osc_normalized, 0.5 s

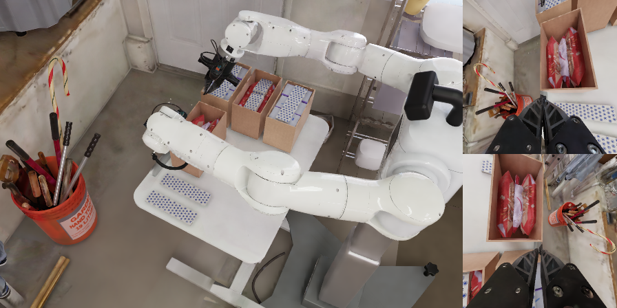R 655 -92 189, 34 31 -89, 94 0 35, 0. L 658 143 195, 33 -41 -85, -93 0 -36, 0. Camera 144 737 1211, 26 -51 -82, -89 -45 0

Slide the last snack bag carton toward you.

[0.012, 0.011, -0.294, -0.001, 0.003, 0.000, 1.00, 0.013, -0.049, -0.337, 0.003, 0.006, 0.000, 1.00]
